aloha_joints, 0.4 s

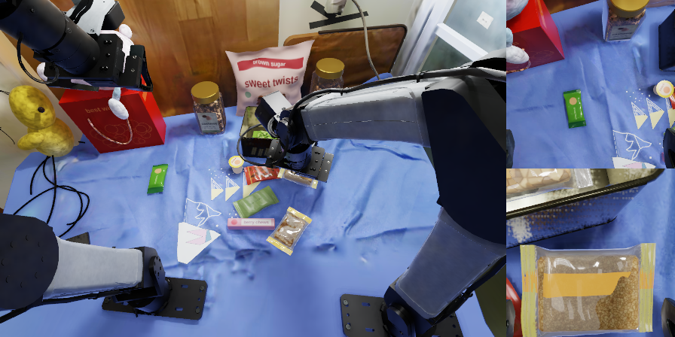R joints 39 101 63 -39 20 53, 309 -53 43, 38 -13 -92, -28 -96 2, 97. L joints 13 75 96 -81 6 12, 275 278 301, 50 1 -86, 0 -100 -1, 98. Camera -76 -2 542, 60 10 -79, 10 -99 -5
[0.232, 1.307, 1.668, -1.415, 0.104, 0.210, 1.00, 0.683, 1.757, 1.096, -0.681, 0.344, 0.917, 0.98]

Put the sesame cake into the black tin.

[0.232, 1.307, 1.668, -1.415, 0.104, 0.210, 1.00, 0.667, 1.805, 1.058, -0.586, 0.333, 0.902, 0.99]
